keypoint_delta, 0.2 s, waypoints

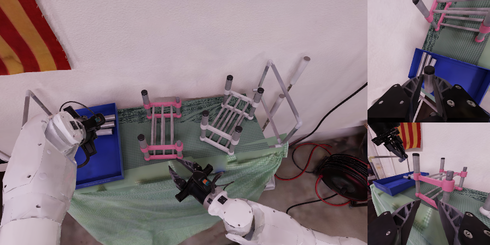R -26 759 264, -69 24 69, 71 4 70, 39. L -290 660 351, -5 85 52, 46 48 -74, 22. Camera 813, 0 87 50, 100 0 0

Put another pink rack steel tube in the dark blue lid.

R422499475533504543558503525 L469533508466496500490517470
